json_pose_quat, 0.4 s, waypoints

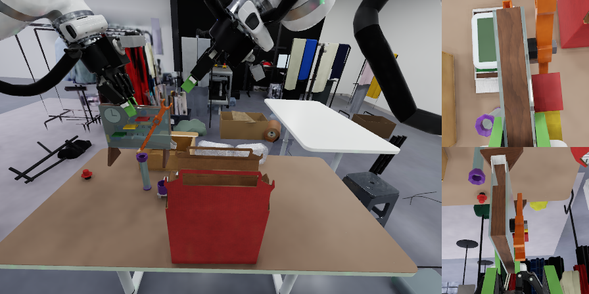R 465 87 434, 2 64 -77, -100 3 0, 40. L 488 247 353, 2 -42 -91, -100 -4 0, 26. Camera -19 17 532, 87 -3 -49, -1 -100 6
{"right": {"position": [0.465, 0.087, 0.434], "rotation": [0.243, -0.654, 0.676, 0.237], "gripper": 0.040}, "left": {"position": [0.488, 0.247, 0.353], "rotation": [0.148, 0.704, -0.677, 0.155], "gripper": 0.026}}

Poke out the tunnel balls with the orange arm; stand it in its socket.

{"right": {"position": [0.463, 0.105, 0.438], "rotation": [0.244, -0.654, 0.677, 0.235]}, "left": {"position": [0.493, 0.241, 0.358], "rotation": [0.156, 0.680, -0.700, 0.152], "gripper": 0.000}}
